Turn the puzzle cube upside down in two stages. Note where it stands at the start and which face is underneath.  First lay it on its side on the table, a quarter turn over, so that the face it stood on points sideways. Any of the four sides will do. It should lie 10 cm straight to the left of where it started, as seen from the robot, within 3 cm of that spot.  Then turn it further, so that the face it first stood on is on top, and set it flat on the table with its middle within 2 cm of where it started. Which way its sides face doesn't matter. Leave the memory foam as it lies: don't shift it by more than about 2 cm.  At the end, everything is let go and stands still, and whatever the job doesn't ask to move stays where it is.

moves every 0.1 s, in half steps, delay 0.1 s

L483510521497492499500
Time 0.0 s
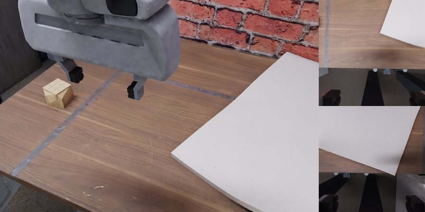C541 R591566281501600497592498461078e545477177 L478562333500600499592499460078e430477227

L469520543492484497500
L459528559489480496500
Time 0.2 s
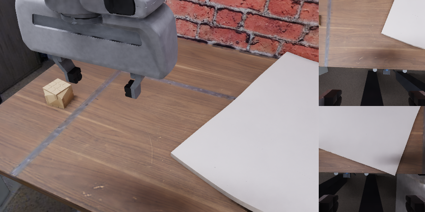C541 R591566281501600497592498461078e545477177 L474564336501600497594498466077e432476231

L463526559490480498500
L465522553492480497500
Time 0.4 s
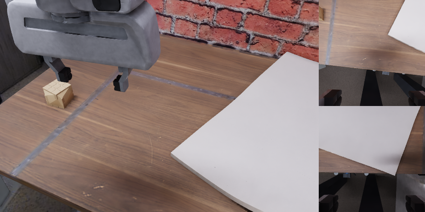C541 R591566281501600497592498461078e545477177 L470567342503600493596496473077e435474238

L476514535495488498500
L475516538494488496500
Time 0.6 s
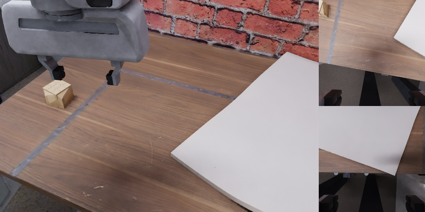C541 R591566281501600497592498461078e545477177 L467569347504600491598494479077e436472243

L472518544492482497500
L459526559489480496500
